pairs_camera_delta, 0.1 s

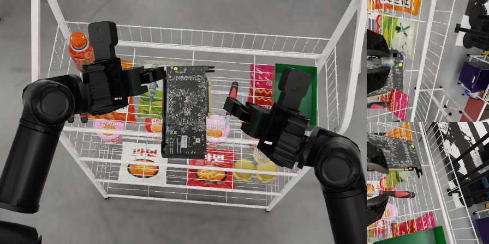R 131 -43 1061, -25 -32 91, 92 23 33, 36. L -68 -119 1082, 38 -25 89, 91 -6 -40, 14. Camera 1090, 0 -35 -94

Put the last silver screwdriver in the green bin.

R: position x=-33 y=+5 z=-11 rotation rx=+0.9 ry=-5.4 rz=+2.0 grip=+1 | L: position x=+17 y=+6 z=-1 rotation rx=-0.8 ry=+5.6 rz=-2.1 grip=-14
